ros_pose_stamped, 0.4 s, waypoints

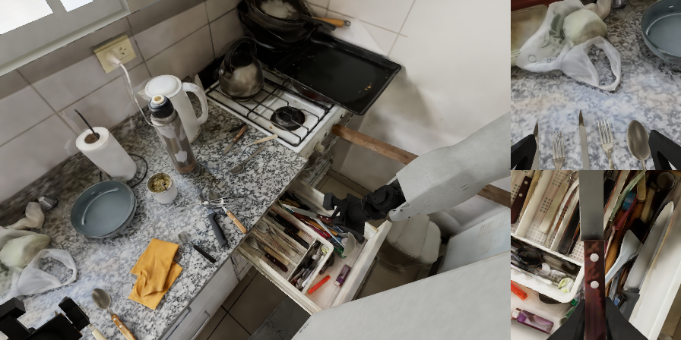R 229 -373 7, 37 20 -91, 52 -85 2, 16. L 490 300 157, 79 9 -60, 1 -99 -14, 89. Base. Head -43 58. Camera 184 0 745, 40 -36 -84, -68 -73 0
right_pose: {position: {x: 0.2288, y: -0.3725, z: 0.0071}, orientation: {x: -0.940, y: -0.267, z: -0.208, w: 0.046}}
right_gripper: {position: 0.0157}
left_pose: {position: {x: 0.4905, y: 0.3003, z: 0.1571}, orientation: {x: -0.895, y: 0.030, z: -0.440, w: 0.066}}
left_gripper: {position: 0.0889}
base: {forward: 0.0000, left: 0.0000, turn_left: 0.000}
head: {pan: -0.757, tilt: 1.004}

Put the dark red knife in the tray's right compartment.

right_pose: {position: {x: 0.2160, y: -0.3512, z: -0.0367}, orientation: {x: -0.968, y: -0.175, z: -0.178, w: 0.021}}
right_gripper: {position: 0.0000}
left_pose: {position: {x: 0.4905, y: 0.3003, z: 0.1571}, orientation: {x: -0.895, y: 0.029, z: -0.440, w: 0.066}}
left_gripper: {position: 0.0888}
